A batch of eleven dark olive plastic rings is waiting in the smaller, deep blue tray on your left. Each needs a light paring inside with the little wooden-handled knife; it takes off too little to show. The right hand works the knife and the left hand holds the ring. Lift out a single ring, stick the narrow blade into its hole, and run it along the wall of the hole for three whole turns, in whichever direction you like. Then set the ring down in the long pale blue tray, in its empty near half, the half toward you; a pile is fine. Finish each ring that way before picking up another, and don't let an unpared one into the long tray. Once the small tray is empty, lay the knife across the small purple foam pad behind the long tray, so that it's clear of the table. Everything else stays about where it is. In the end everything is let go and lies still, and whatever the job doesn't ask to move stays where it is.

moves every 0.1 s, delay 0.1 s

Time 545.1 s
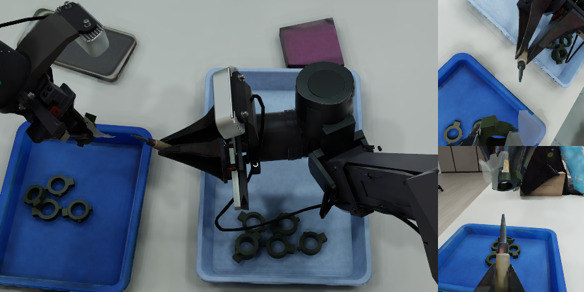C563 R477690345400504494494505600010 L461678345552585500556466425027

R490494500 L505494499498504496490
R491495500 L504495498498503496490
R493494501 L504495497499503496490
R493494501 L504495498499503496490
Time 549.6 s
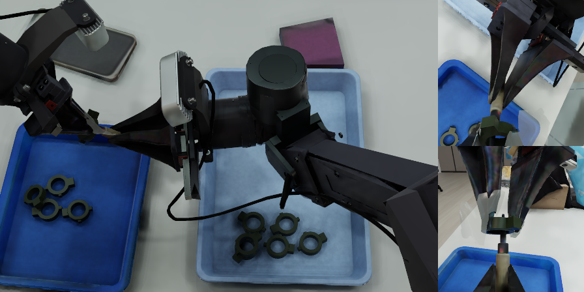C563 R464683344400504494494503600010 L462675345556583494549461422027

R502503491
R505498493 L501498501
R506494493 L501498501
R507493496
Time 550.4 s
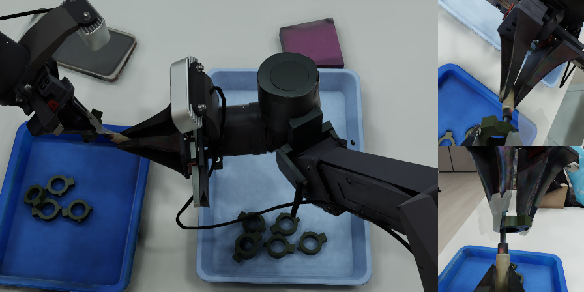C563 R467681343400505495496504600010 L463675345558581494548460422027

R502499508 L498501501
R499501509 L498502500
R497504509 L498503499
R496507507 L499502499
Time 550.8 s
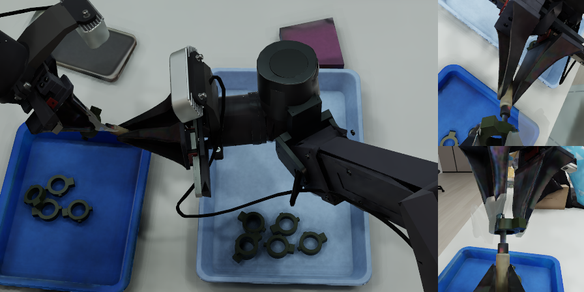C563 R467680344400505493493504600010 L462674345557582495548462421027

R495509505 L500502498
R495510503 L501501498
R494511500
R495510496
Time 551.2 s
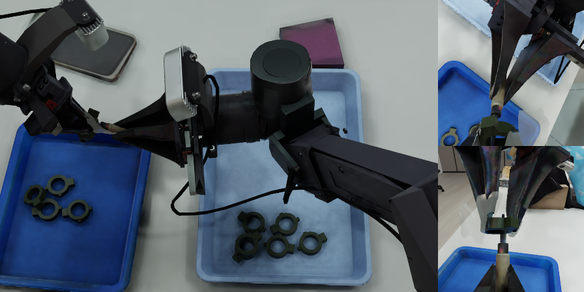C563 R465682345400504493493503600010 L462675345556583495549462422027

R497509493 L502499500
R500506491 L502499501
R502502492
R505498493 L501499501
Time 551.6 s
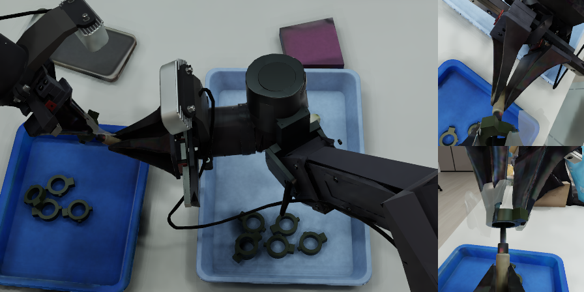C563 R464684343400505494495504600010 L462675345556582494549461422027

R506495493
R507493496
R508493499
R507494501
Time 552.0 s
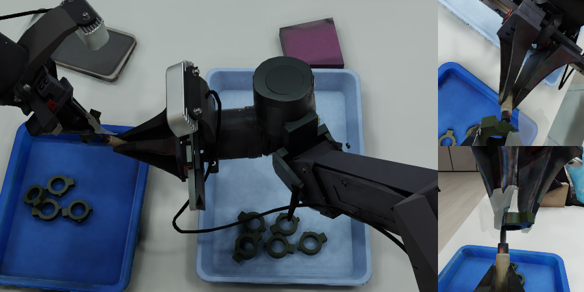C563 R466682342400505495496503600010 L462675345558582494548460422027

R506496503
R504497506 L498501500
R502498508 L498501500
R499501508 L498501500
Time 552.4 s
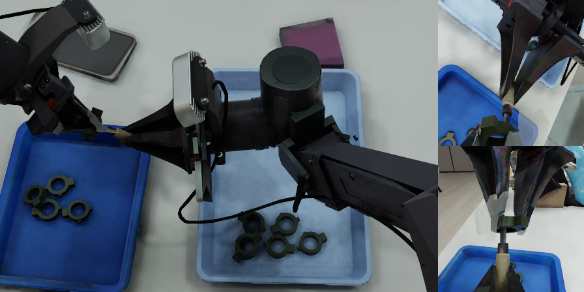C563 R468680343400505494495505600010 L463675345558581495548461421027

R497503509 L498501499
R495505508 L499501498
R494508505 L500501498
R494510503 L501500498
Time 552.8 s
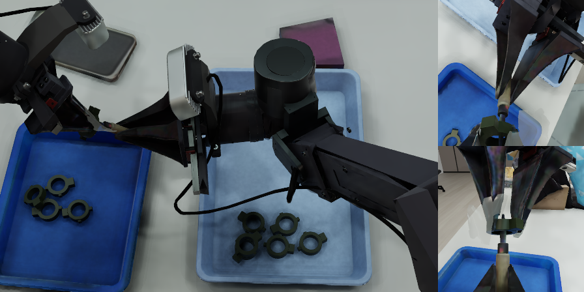C563 R466681345400504493493504600010 L462675345556582495549462421027

R495510500 L501499499
R496509496 L502499500
R497509493 L502499500
R500506491 L502499501
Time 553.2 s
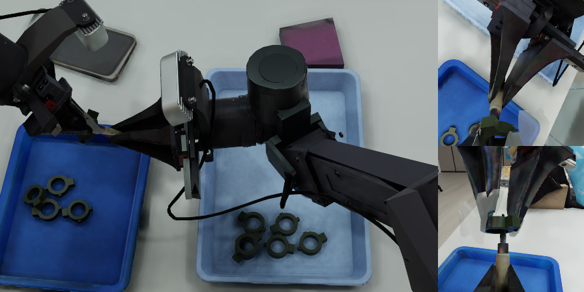C563 R464683344400504494494503600010 L462675345556583494549461422027

R502502491 L502499501
R505497493 L502498501
R506495493
R507494496
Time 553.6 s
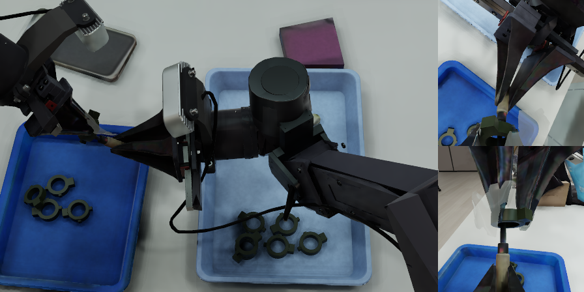C563 R465683342400505495495504600010 L462675345557582494548461422027

R508493499
R506494501
R505497503 L498501500
R504497503 L498501500
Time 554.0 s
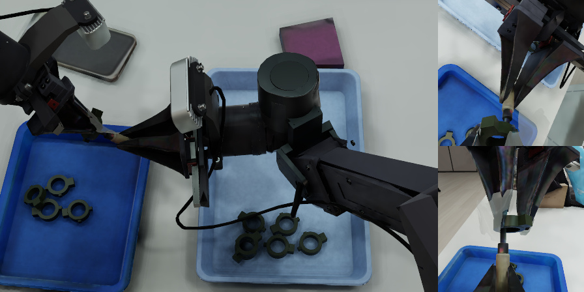C563 R467681342400505495496504600010 L463675345558581494548460422027

R503498504 L498501500
R501499505 L498501500
R501499506 L498501500
R501499505 L498501499
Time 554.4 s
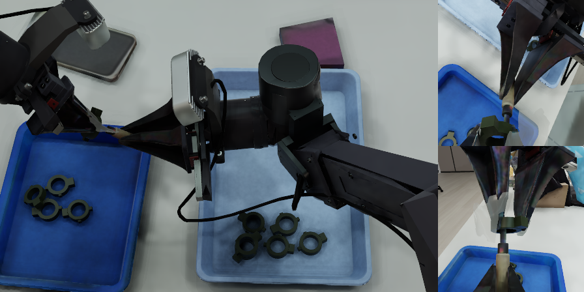C563 R467680343400505494494505600010 L463675345558582495548461421027

R501499503
R502500502
R502499502
R501499502
R501499502
R502499502
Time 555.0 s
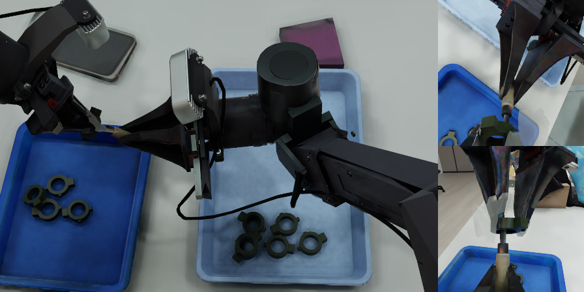C563 R467680344400505493493505600010 L462675345558582495548461421027

R502499502
R501500502
R501500502
R501500502
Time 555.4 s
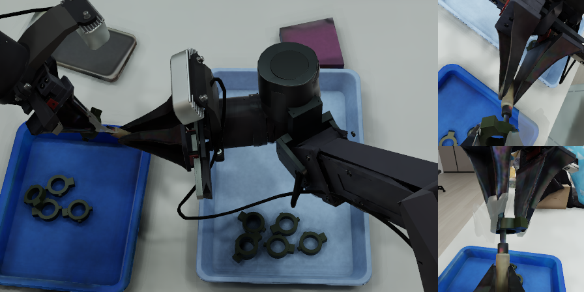C563 R467680343400505493493504600010 L463675345558582495548461421027

R501500502
R501500502
R501500502
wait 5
R498505499
R495509497
R501514498
R508518498
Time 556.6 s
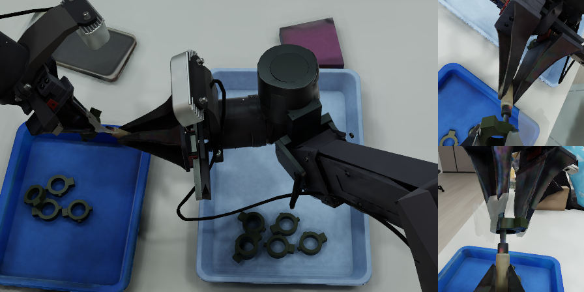C563 R467681344400504493493502600010 L462675345557582495548461421027

R522519500 L502498501
R531517501497501499491 L502498502
R522512498 L504497502
R518505492498499499491 L513499500500498499490
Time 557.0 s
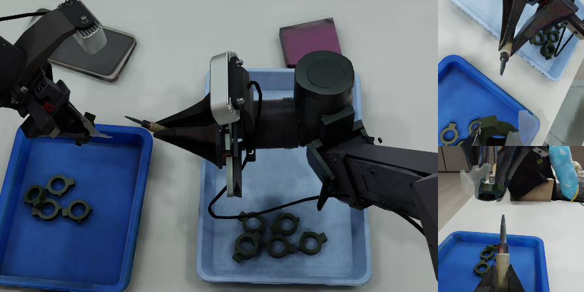C563 R478686349400504501501502600010 L461676344555583494550462422027

R521501490498499500491 L519502497499496500490
R529501495498501500491 L520504495498494502490
R531502498498503500491 L524505494498491504490
R530501496498502500491 L527506493497489506490
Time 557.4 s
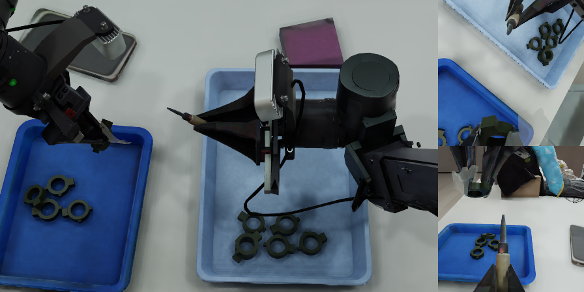C563 R489686351400504507507502600010 L466678343553585494555461426027

R528501495498501500491 L529507493497489507490
R528501496497501500491 L528508493496488507490
R529502496497502500491 L527508493496487507490
R527503496497501500491 L527508493497487506490
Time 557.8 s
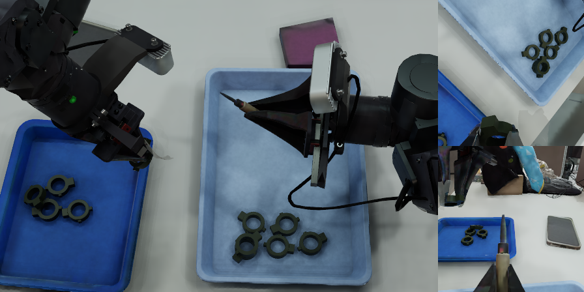C563 R504686354401503516516502599010 L477682339545589495567463436027

R527503496497501500491 L528508493497487506490
R528503496497501500491 L529508493497487507490
R527502496497501501491 L528509493496487507490
R527502497497502501491 L528510493496487507490
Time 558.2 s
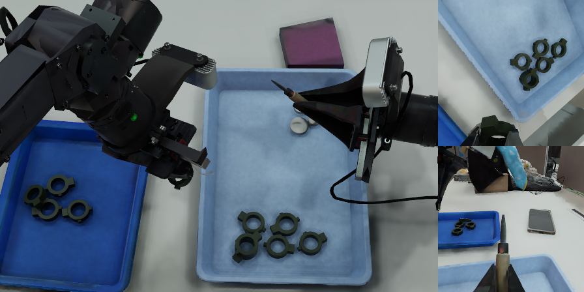C563 R517685357403503524524502597010 L487685335536593496579467448027

R527502498497502500491 L528510493496487507490
R526503498497501500491 L528510492496488507490
R522503497497500501491 L529512490495487508490
R518504496497500501491 L531513488494485508490
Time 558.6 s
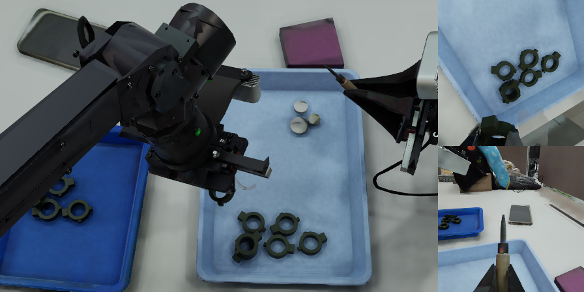C563 R532684361406502533533501594010 L498689332528596495588473462027

R511505495496499501491 L526510490495488507490
R500507493495497501491 L524513490495488507490
R492508491496496501491 L526516490495486509490
R489508491496495500491 L522516491496488508490
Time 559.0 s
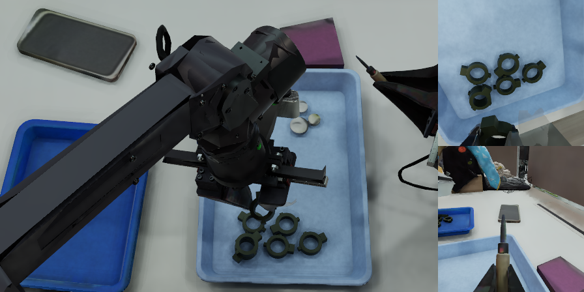C563 R538683362407501537537500593010 L509694329520598493595479477027

R490508492495495500491 L515520491495489507490
R490508492495495500491 L509522496496489507490
R490506492496495501491 L507523498497489507490
R493504494498497501491 L505518498497491506490
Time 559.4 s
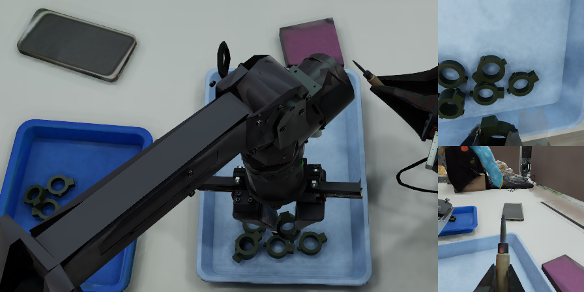C563 R537684361406502535535502594010 L514703326512599488599487491027

R496503496 L505513497499495503490
R498502498 L502512498
R499502499 L502511501
L503506503
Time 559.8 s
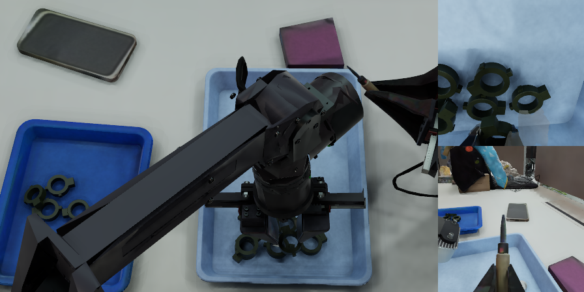C563 R536685360406502533533503594010 L515709325508599486600492497027

L503504502
L502504502501499500490
L503504502
L502504502
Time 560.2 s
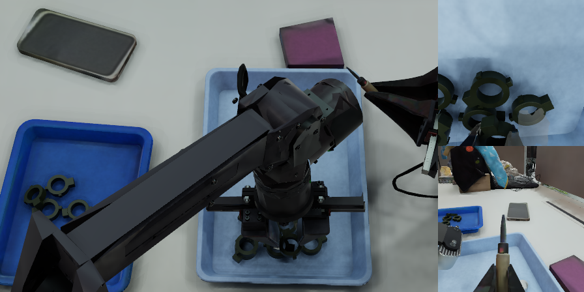C563 R536685360406502533533504594010 L515712325508599486600492498027

L501504501
L501501501
hold
L502500501
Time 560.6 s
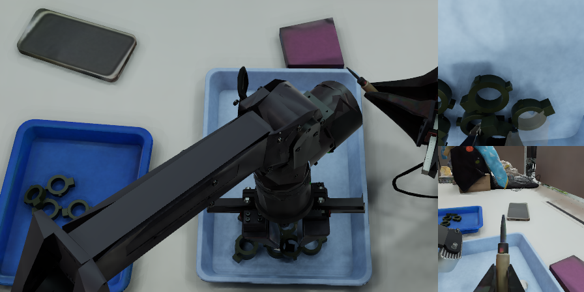C563 R536685360406502533533504594010 L515713325508599486600492498027

L502500501
hold
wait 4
L500500500500500500514
L500500500500500500510
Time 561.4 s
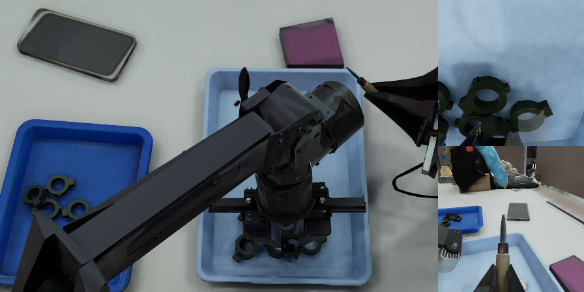C563 R536685360406502533533504594010 L516713325508599487600492498028

L500500500500500500507
hold
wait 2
L498486501
L497472501
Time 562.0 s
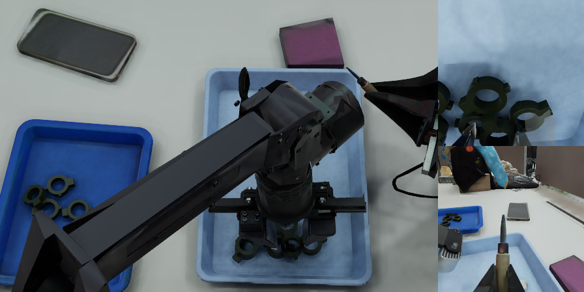C563 R536685360406502533533504594010 L516712326508599487600492498037

L483474505500504501500
L468485507500508502500
L463489509501510502500
L463490515503510500500
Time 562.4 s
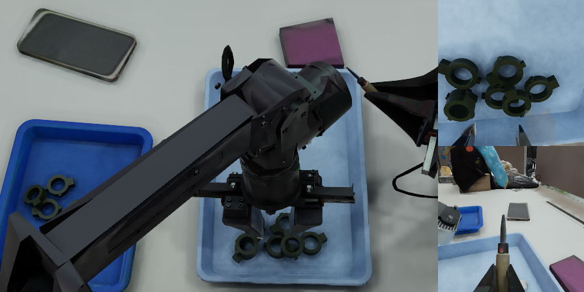C563 R536685360406502533533504594010 L509704326506599486599493492037

L464496515503510500500
L465500512503511500500
L478500508502508500500
L478499510503508499500
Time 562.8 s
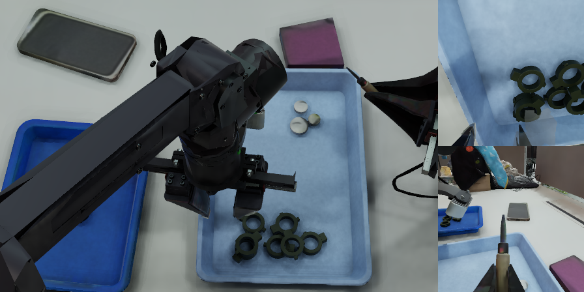C563 R536685360406502533533504594010 L495703331504599488598494482037

L471500510502509499500
L464499513503510500500
L475499511503507500500
L477500509502508500500
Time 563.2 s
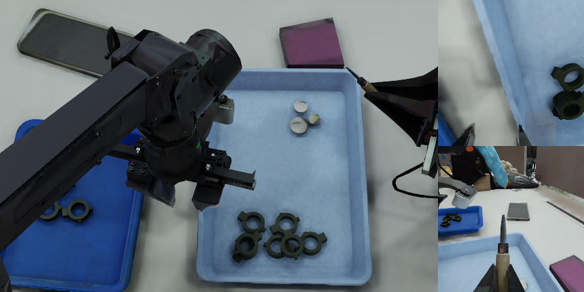C563 R536685360406502533533504594010 L484703335503600491596495473037

L473500508502510500500
L465500511502510500500
L474499511502507500500
L476500509502508500500
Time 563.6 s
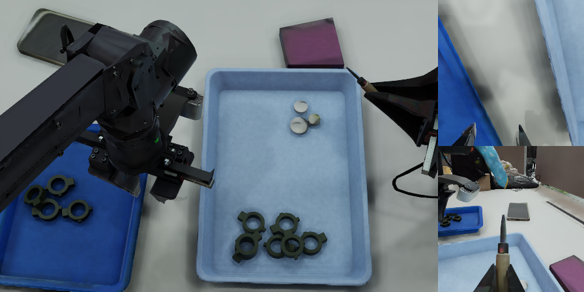C563 R536685360406502533533504594010 L473704338501600492593496464037

L473501509502510500500
L466500511502510500500
L475500510502507500500
L476500508502508500500
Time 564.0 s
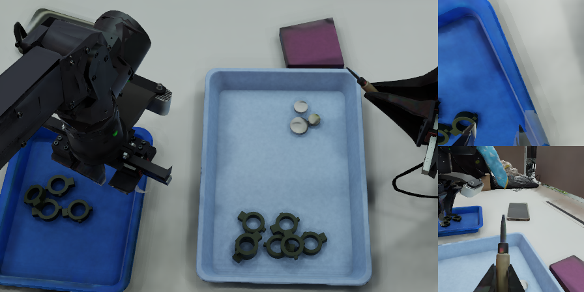C563 R536685360406502533533504594010 L462704341500600494589497455037

L475500508502509500500
L475500508502509499500
L476500509502507500500
L485499505501505500500
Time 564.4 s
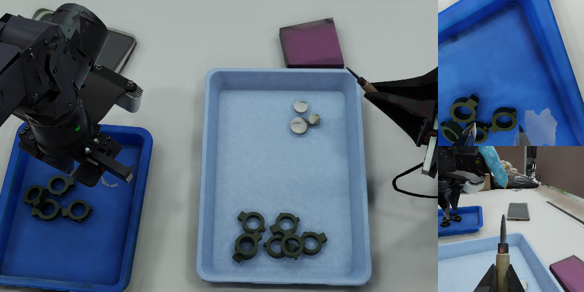C563 R536685360406502533533504594010 L452705344500600496585498447037

L489499504501504500500
L490499503501504499500
L490500503500504499500
L490499503
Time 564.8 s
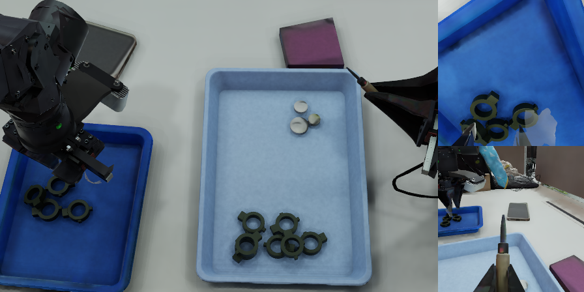C563 R536685360406502533533504594010 L448705345499600497582499443037

L492499503500503499500
L493500502
L493500502501503500500
L494500502
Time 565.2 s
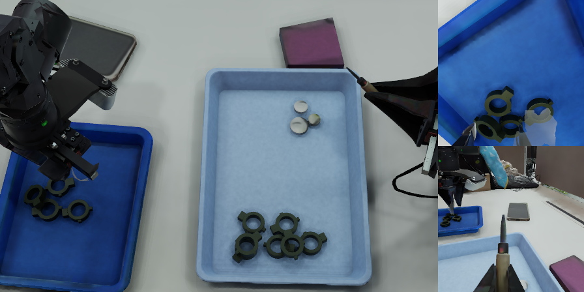C563 R536685360406502533533504594010 L445705346499600498580500440037

L497500502
L498499501
hold
hold
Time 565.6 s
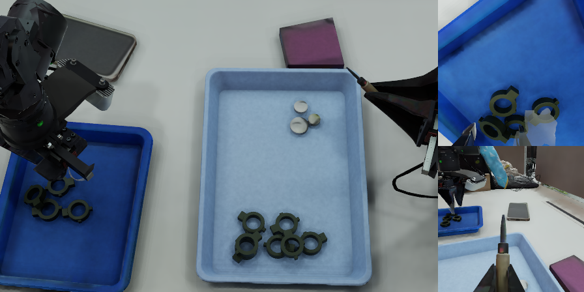C563 R536685360406502533533504594010 L444705346499600498580500439037

L499502500
L500505500
L500505500
L500506500
L500507500500501499500
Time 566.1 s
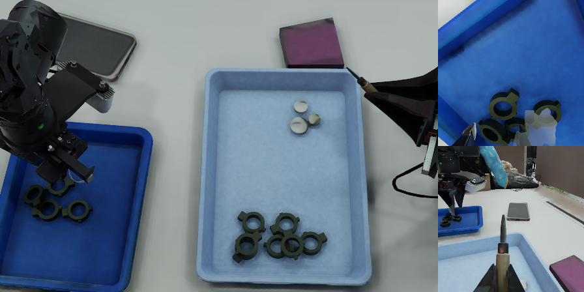C563 R536685360406502533533504594010 L444707346499600498579500439037

L500506500
L500506500
L500508500
L501507500
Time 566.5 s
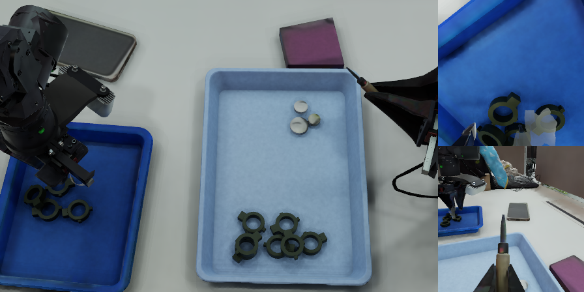C563 R536685360406502533533504594010 L443709346499600499579500439037

L501508500499501500500
L500510499
L500510498
L500509499
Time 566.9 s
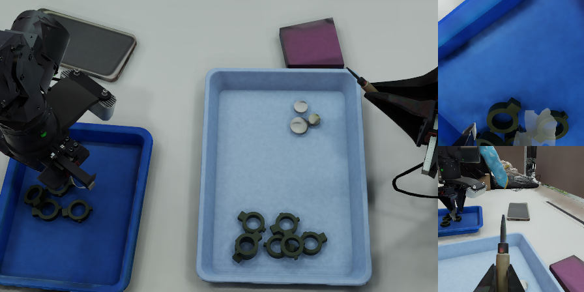C563 R536685360406502533533504594010 L443711346499600499579500438037

L500510500
L501509499
L501509499
L500510500
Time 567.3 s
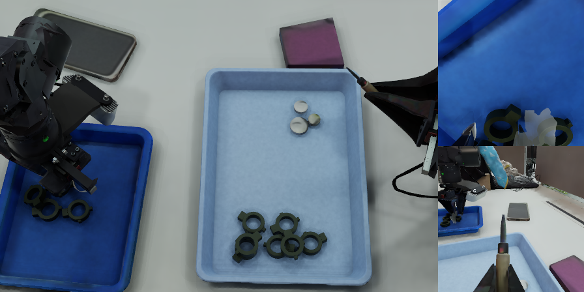C563 R536685360406502533533504594010 L443713346499600499579500438037

L500510500
L500507499
L500504499
L501503499
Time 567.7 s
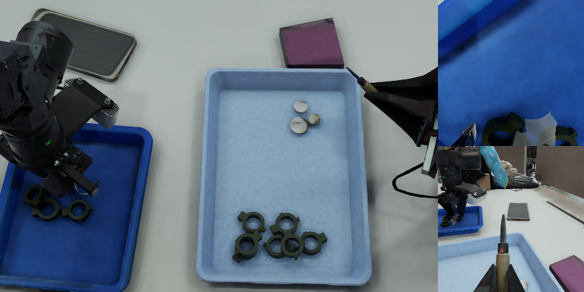C563 R536685360406502533533504594010 L444715346499600499579500438037

L501502499
L500502499
L500502499
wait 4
L500500500500500499464
L500500500500500500464
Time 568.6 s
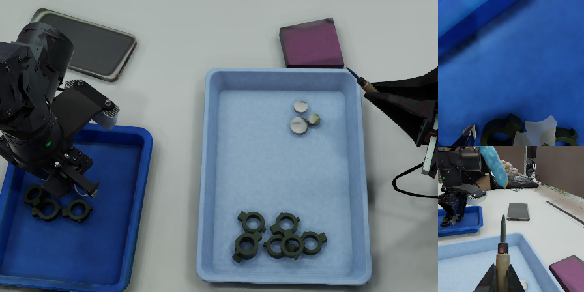C563 R536685360406502533533504594010 L443716346499600498579500438031

L500500500500500500476
L500500500500500500476
L500500500500500500476
R487501497500497500491 L501487500500500499490
R474502494500495500491 L501474500501500498490
R464503492500493499491 L504470500501500492490
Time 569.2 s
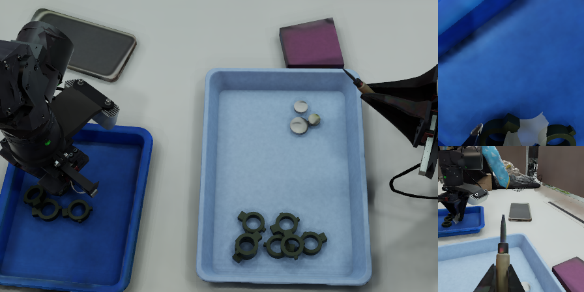C563 R533685359405502531531504595010 L444714346499600498578499438026

R463503493500494499491 L506471500502500488490
R465503494499494500491 L506474499502500486490
R465502494500494500491 L509474498502500486490
R464503494500494500491 L511474498502500485490
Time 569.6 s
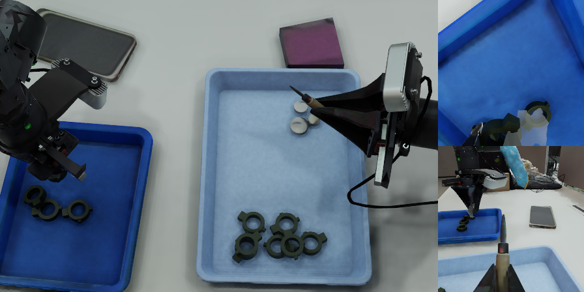C563 R519687355402502521521504598010 L446704346513599500578490439026

R464502494500494500491 L512475498501500485490
R464503494500494500491 L512475499502500485490
R465503494501494500491 L513475499502500485490
R465503494500494500491 L513475499502501485490
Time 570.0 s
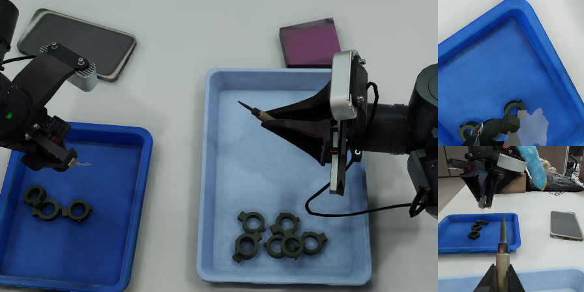C563 R505688352401502512512505599010 L450696346531595502576477439026

R464503493500494499491 L514475498502501484490
R464503493500494499491 L515474498503500484490
R464503493500494500491 L515474498503500484490
R465502494500495500491 L515475499502500485490
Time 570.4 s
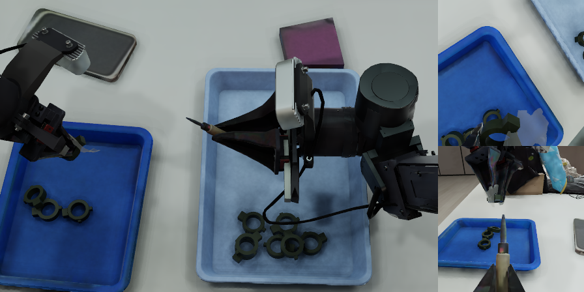C563 R491689348400503503503504600010 L454688345548588505570465438026

R469501495500495500491 L513478499502500486490
R474500496500496500491 L512480499502500488490
R479501497500497500491 L510482500502499489490
R486500498500498500491 L507486500502499492490
